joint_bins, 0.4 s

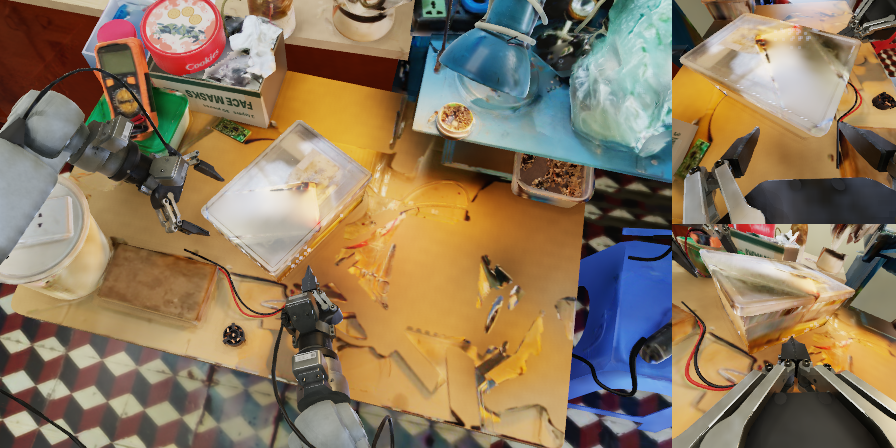R joints -60 69 -12 97 10 -20 19, 520 11 62, 86 30 -41, 42 -88 24, 0. L joints 10 -57 18 -42 -12 -4 79, 588 195 74, 4 -69 -73, -100 -9 2, 100. Camera 244 -103 992, 37 9 -93, 24 -97 0

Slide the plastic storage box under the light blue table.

138 138 126 113 127 129 126 0 128 127 147 122 117 132 115 255
